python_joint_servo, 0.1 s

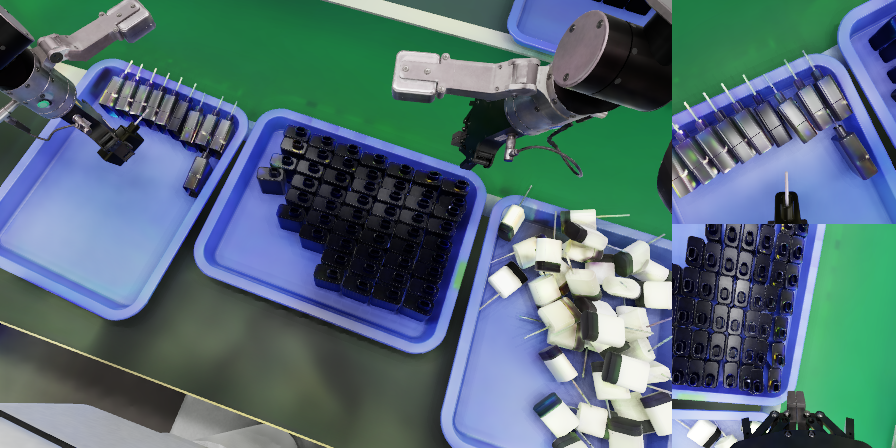R joints 113 42 -121 -83 41 17 57, 513 -162 207, 18 32 -93, 96 15 24, 0. L joints -104 69 119 -102 -99 62 7, 410 322 99, 17 -9 -98, -48 -88 0, 23. Camera 156 -113 763, 33 11 -94, 32 -95 0
right.servo_j([1.978, 0.738, -2.110, -1.456, 0.716, 0.288, 0.994])
right.gripper.move(0.000)
left.servo_j([-1.817, 1.213, 2.080, -1.784, -1.725, 1.086, 0.122])
left.gripper.move(0.023)

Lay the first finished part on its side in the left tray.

left.servo_j([-1.900, 1.245, 2.208, -1.804, -1.920, 1.085, 0.303])
left.gripper.move(0.000)
